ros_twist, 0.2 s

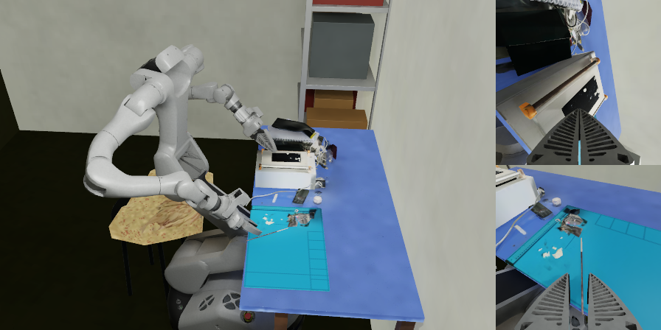R 404 -164 46, 48 47 -74, 69 -72 -1, 33. L 340 260 145, 75 -13 -65, 63 -12 76, 0. Camera 842 -1464 1286, -28 78 -56, 94 34 0

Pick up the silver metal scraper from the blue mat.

right_twist: {linear: {x: -0.004, y: -0.003, z: -0.003}, angular: {x: -0.02, y: -0.01, z: 0.00}}
right_gripper: {position: 0.032}
left_twist: {linear: {x: 0.000, y: 0.000, z: 0.000}, angular: {x: 0.00, y: 0.00, z: 0.00}}
left_gripper: {position: 0.000}
